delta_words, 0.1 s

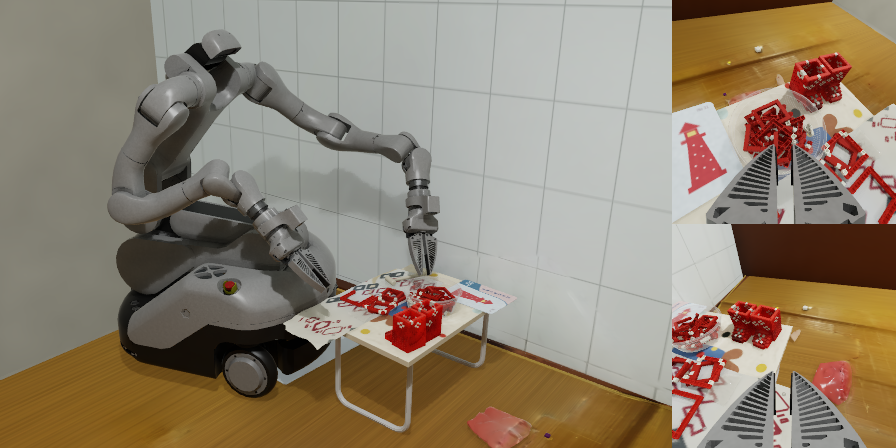R -35 727 1538, 66 67 -35, -46 0 -89, 20. L 255 773 1729, 3 80 -60, -95 -15 -26, 19. Camera 868, 0 34 94, 100 0 0

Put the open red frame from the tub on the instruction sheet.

R down 1 away 1 tipaway 0 open 1 L right 12 up 10 near 8 cw 1 tipright 1 close 1
